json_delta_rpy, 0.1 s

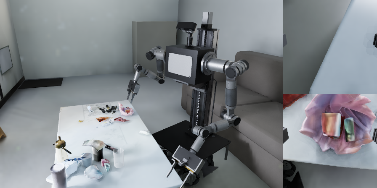R 265 -490 145, 31 -8 -95, -27 -96 0, 86. L 585 382 33, 73 -1 -69, 2 -100 4, 92. Base. Camera 1288 992 862, -58 -74 -34, -79 62 0

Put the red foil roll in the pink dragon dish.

{"right": {"position": {"x": 1.7, "y": -0.6, "z": 2.9}, "rotation": {"roll": -0.1, "pitch": -0.4, "yaw": 0.0}, "grip": 1.00}}
